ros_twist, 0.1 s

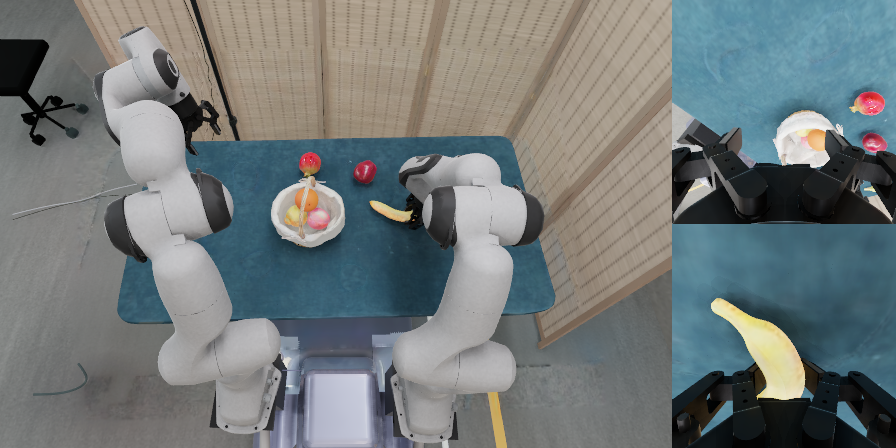R 535 -224 22, -2 37 -93, -100 -4 0, 29. L 582 397 331, -21 -31 -93, 83 -55 0, 85. Camera -168 0 1268, 47 1 -88, 4 -100 1

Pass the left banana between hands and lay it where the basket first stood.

right_twist: {linear: {x: 0.000, y: 0.000, z: 0.000}, angular: {x: 0.00, y: 0.00, z: 0.00}}
right_gripper: {position: 0.000}
left_twist: {linear: {x: 0.000, y: 0.000, z: 0.000}, angular: {x: 0.00, y: 0.00, z: 0.00}}
left_gripper: {position: 0.085}
